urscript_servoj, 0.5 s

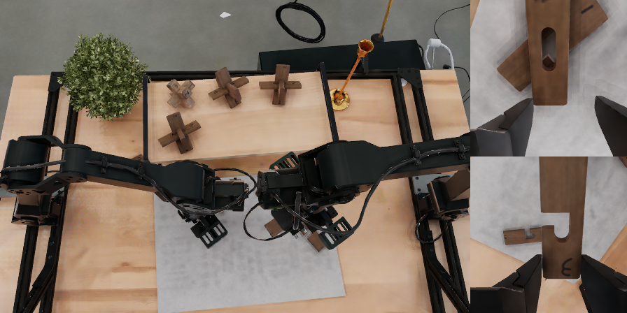R joints 7 104 98 -80 -1 -28, -34 -114 180, -1 6 -100, 83 56 3, 28. L joints -1 114 78 -56 0 -37, -15 107 37, 0 3 -100, -81 -59 -2, 45. Camera -201 26 926, 35 -2 -94, -2 -100 1
servoj([0.1182, 1.8117, 1.7132, -1.3932, -0.0110, -0.4830]) # right
rq_move(166) # right
servoj([-0.0098, 1.9846, 1.3688, -0.9838, 0.0021, -0.6476]) # left
rq_move(111) # left

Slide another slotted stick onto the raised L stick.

rq_move(255) # right
servoj([0.0202, 1.9801, 1.3602, -0.9784, -0.0009, -0.6134]) # left
rq_move(107) # left
